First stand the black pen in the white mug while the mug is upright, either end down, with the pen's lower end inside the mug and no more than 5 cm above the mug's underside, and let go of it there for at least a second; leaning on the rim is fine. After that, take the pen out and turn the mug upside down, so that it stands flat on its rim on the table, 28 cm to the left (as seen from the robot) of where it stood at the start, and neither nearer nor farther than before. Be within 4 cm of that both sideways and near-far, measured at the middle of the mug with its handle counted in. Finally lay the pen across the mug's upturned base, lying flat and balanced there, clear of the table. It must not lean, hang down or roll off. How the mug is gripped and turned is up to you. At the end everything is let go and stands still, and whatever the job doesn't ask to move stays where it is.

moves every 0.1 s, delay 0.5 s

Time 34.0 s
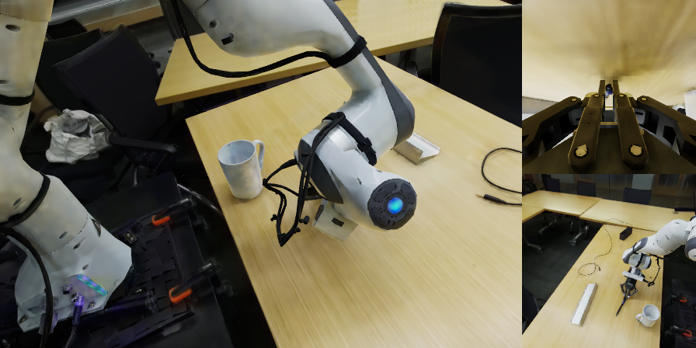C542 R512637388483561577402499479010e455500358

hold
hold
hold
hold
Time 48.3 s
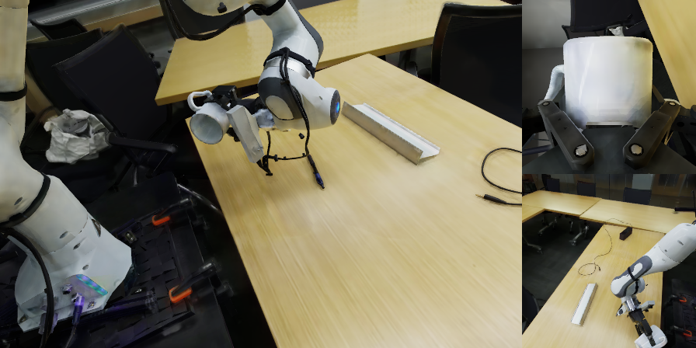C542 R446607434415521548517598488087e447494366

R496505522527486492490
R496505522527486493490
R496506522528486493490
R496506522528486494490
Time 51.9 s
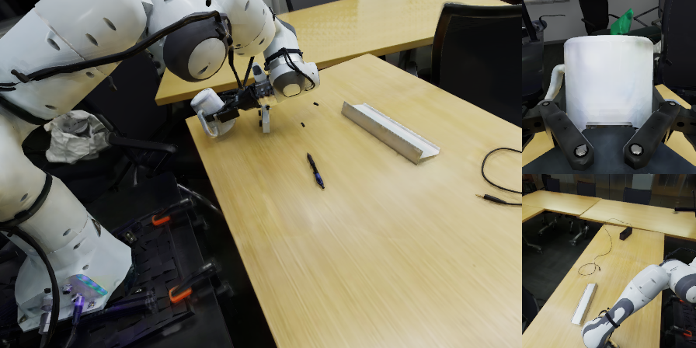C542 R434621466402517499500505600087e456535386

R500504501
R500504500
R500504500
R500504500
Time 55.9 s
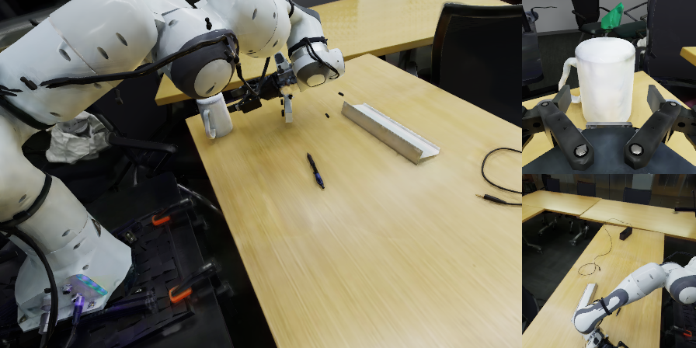C542 R452618468403522506506501600088e458541385

R514478454482519487489
R515484452482519487500
R514486452483519487500
R514485453483519486500
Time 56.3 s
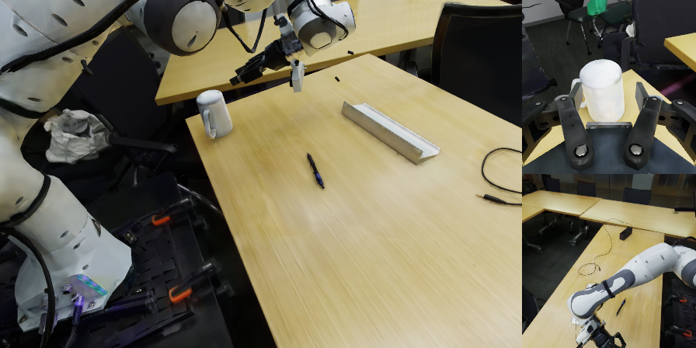C542 R462598469408538514519509598058e457519378

R514485454483519486500
R514485454483519485500
R514486453483518485500
R514490453483518485500
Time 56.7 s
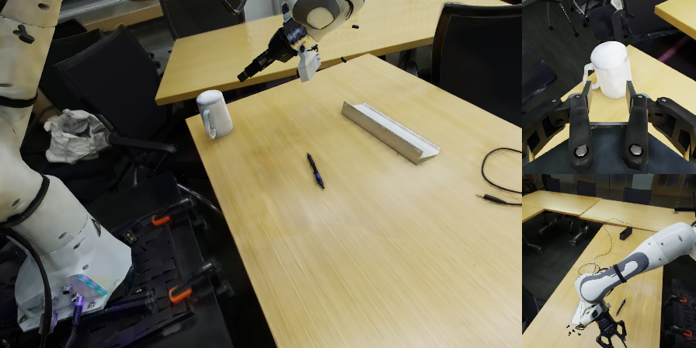C542 R471595458419554522537518591041e451501370

R514493454483519485500
R514500455483519486500
R514504456484519486500
R506502467488514490500
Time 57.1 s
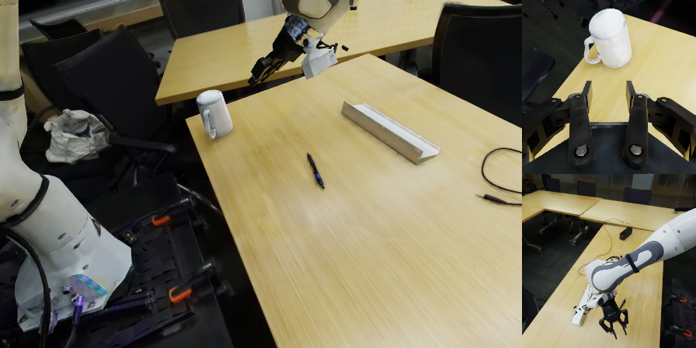C542 R479595449431567527553522581041e444490365

R506504469488514490500
R508507469487515489500
R505504474489513492500
R507506472489514491500
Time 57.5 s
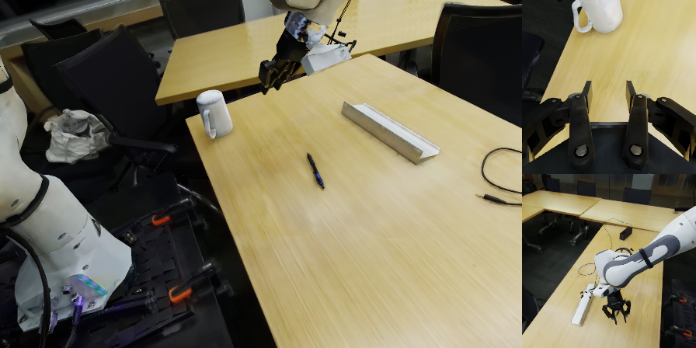C542 R488596437448581526570522568041e436482361

R510508469488516490500
R507504474490514491500
R508506472489515491500
R511507470488516489500
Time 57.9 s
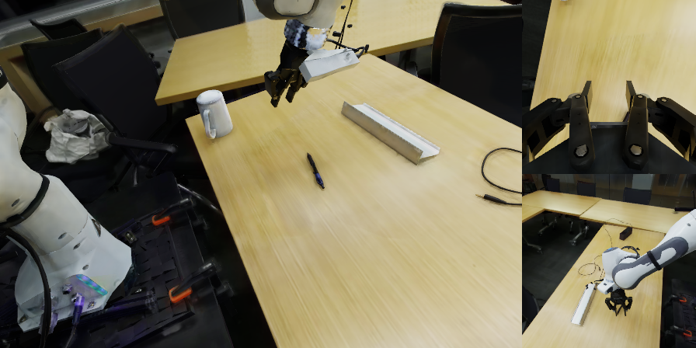C542 R495602426464591522581519555041e431478359

R507504475490514491500
R508507474490515491500
R510511472490516490500
R506507477492513492500
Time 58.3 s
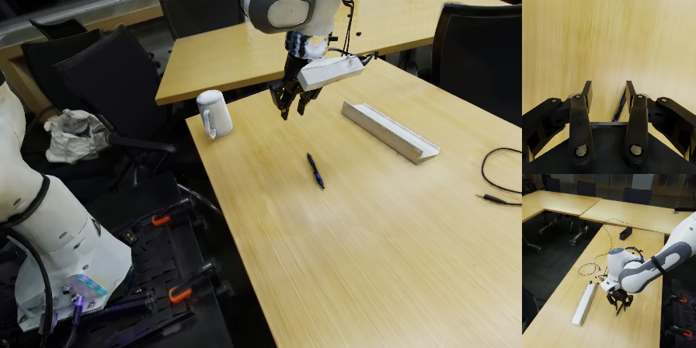C542 R500607419475595517588515545041e430477359

R504516480493512494500
R503523484494511495500
R503525487495510496500
R501527491496509497500
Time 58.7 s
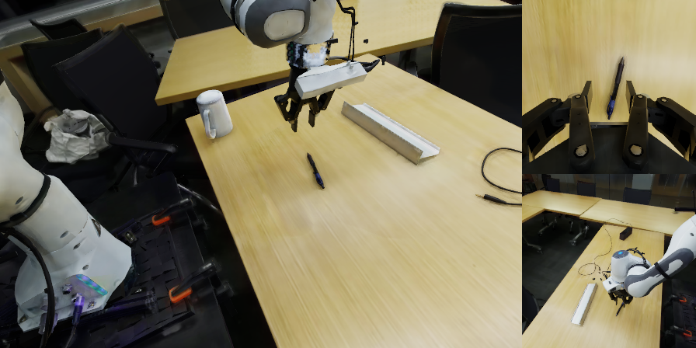C542 R506612411489599509594508533041e429477359

R500525495497507499500
R499521497498506500500
R499517499499506500500
R500513499499506500500
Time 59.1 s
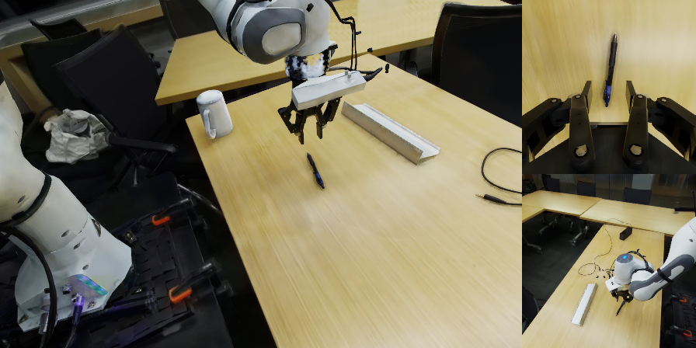C542 R509618405498600503597502525041e430478360

R500510499499506500500
R499508499499505501500
R499507499499505501500
R500507500499505501500
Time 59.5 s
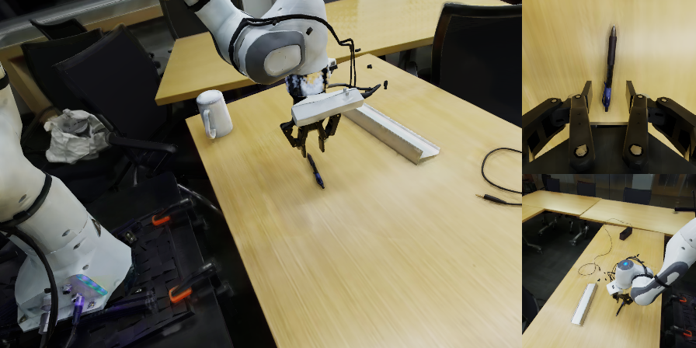C542 R509626403500600501597500523041e434481362

R501506500499505500500
R501504500499505500500
R501501500499505501500
R500499500499505501500
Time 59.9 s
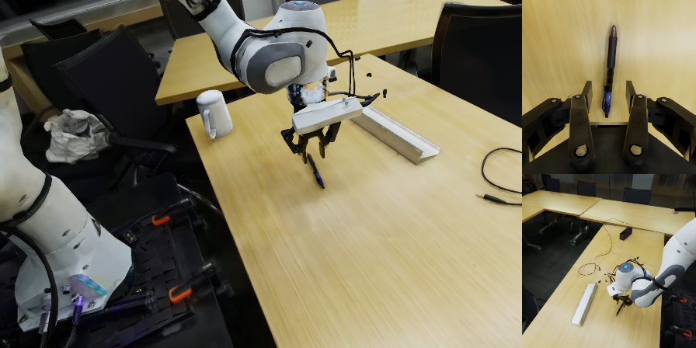C542 R509630403500600501597499523041e436483363

R501498500499505501500
R501497500499505501500
R501497500499505501500
R500498500499505501500
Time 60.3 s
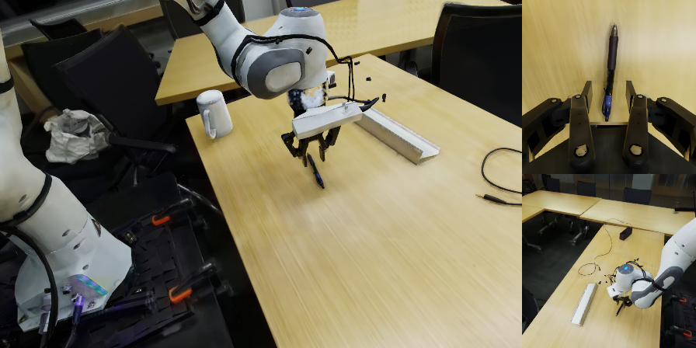C542 R509633403501600501597499523042e437484364

R499498500499503501500
R498499499
R498499499
hold
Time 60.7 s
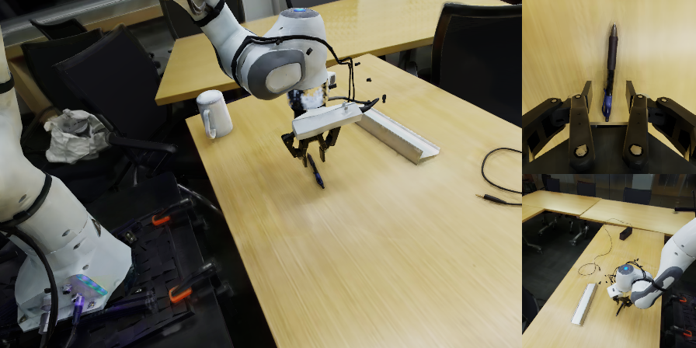C542 R509633403501600501598499522042e437484364

hold
hold
hold
R500505501500501500500
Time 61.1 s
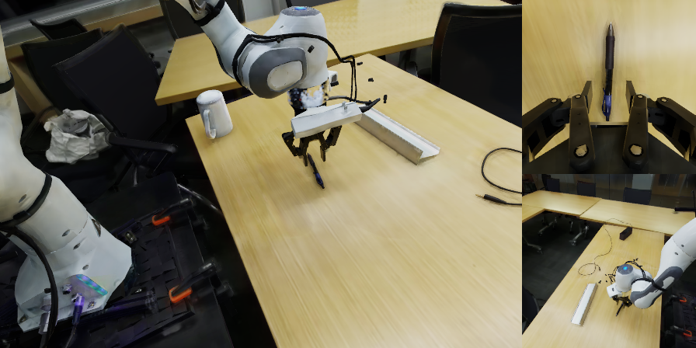C542 R509632403500600500598500518042e437484364

R500510501
R500514501500502500500
R501515502
R502515503500502499500
R503514503
R504514504
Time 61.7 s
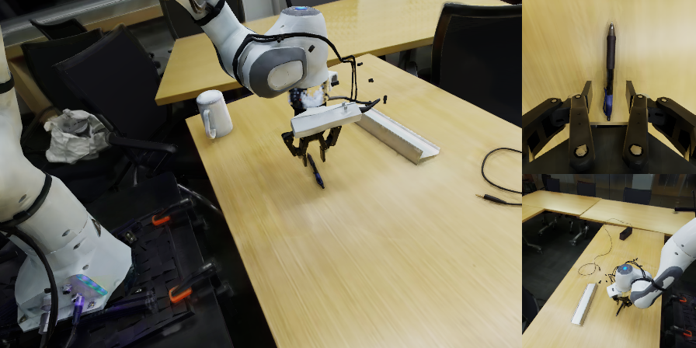C542 R509633403500600500598500518042e438484364

R504514503501501498500
R505511503
R505508503
R505505503
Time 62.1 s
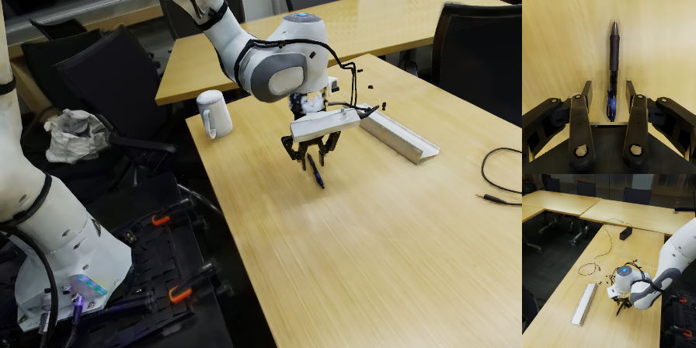C542 R508635402498600499599502516042e439485365

R504504502
R504503502
R503503501
R501503501
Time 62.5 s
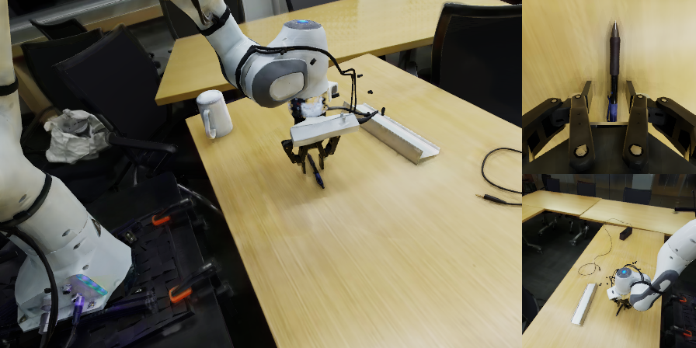C542 R508638402498600499599502515042e440487366

hold
hold
hold
R500499500500501500460
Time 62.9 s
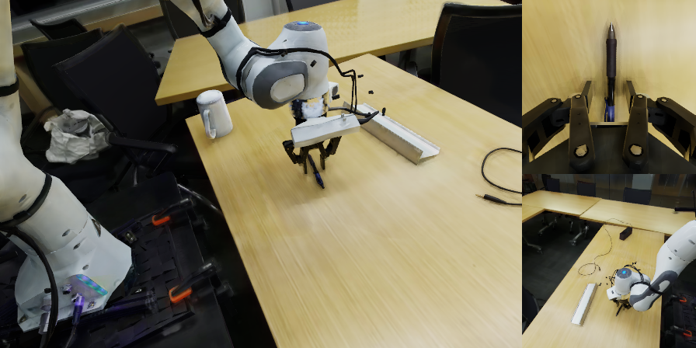C542 R509639403499600500599501515042e441488366

R500499500500501500460
R500499500500500500461
R498499500500500501471
R498500499500500501482
